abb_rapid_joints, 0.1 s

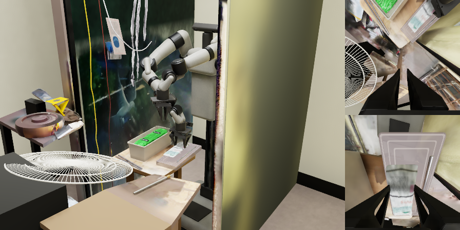R joints -61 10 -90 -87 -41 -22 -62, 315 84 50, -1 -1 -100, -19 98 0, 55. L joints -92 28 -88 -56 12 -16 -74, 536 166 288, 0 1 -100, -83 56 0, 16. Camera 1645 1198 853, -71 -62 -34, -66 75 0
T_ROB_R: MoveAbsJ [-60.8,10.1,-90.4,-86.8,-41.1,-21.9,-62.4], vmax, fine, tool0;
T_ROB_R: g_MoveTo 54.8;
T_ROB_L: MoveAbsJ [-92.2,28.4,-88.4,-56.4,11.8,-16.3,-73.7], vmax, fine, tool0;
T_ROB_L: g_MoveTo 15.7;

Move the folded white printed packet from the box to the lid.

T_ROB_R: MoveAbsJ [-59.5,9.5,-90.6,-85.4,-42.5,-21.6,-61.8], vmax, fine, tool0;
T_ROB_R: g_MoveTo 13.6;
T_ROB_L: g_MoveTo 16.5;
